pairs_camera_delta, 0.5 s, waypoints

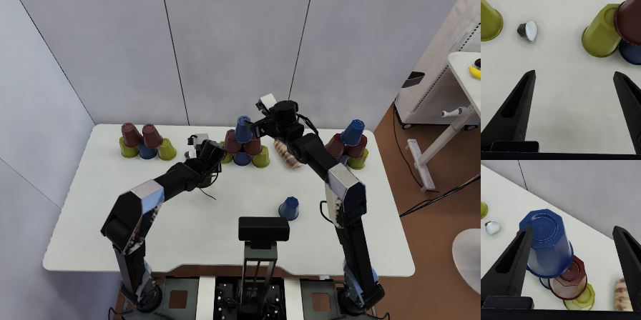R 50 -139 951, -51 -42 75, 84 -45 31, 71. L -117 -1 975, -6 -26 96, 100 -6 4, 72. Camera 962, 2 -55 -83

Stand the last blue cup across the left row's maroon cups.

R: position x=+22 y=+0 z=-2 rotation rx=-0.1 ry=+0.7 rz=+1.5 grip=+1 | L: position x=+70 y=+36 z=-10 rotation rx=+1.1 ry=+5.7 rz=+8.5 grip=+1
